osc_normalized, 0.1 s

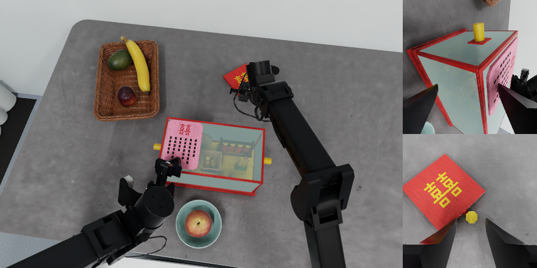R 608 -128 34, 57 -6 -82, -10 -100 1, 40. L 293 88 122, 77 -21 -61, 58 -16 80, 83. Camera 144 5 765, 38 4 -92, 11 -99 0

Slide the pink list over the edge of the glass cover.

[0.015, -0.001, -0.020, 0.000, 0.000, 0.000, 0.08, 0.000, 0.000, 0.003, 0.000, 0.000, 0.000, -0.92]
